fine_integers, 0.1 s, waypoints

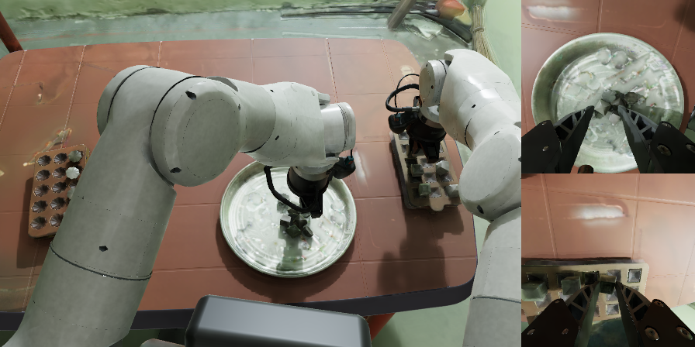R 596 -260 59, 13 -2 -99, 98 18 13, 24. L 430 -22 60, 1 1 -100, -95 -30 -1, 39. Camera 5 2 856, 51 7 -85, 14 -99 0
59633,-25960,5950,19369,23277,1091,2423,43011,-2222,5991,-25272,18498,5,3889

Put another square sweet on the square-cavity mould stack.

59735,-25748,5700,19337,23288,1143,3956,42919,-3764,3593,-26123,17354,-51,3978
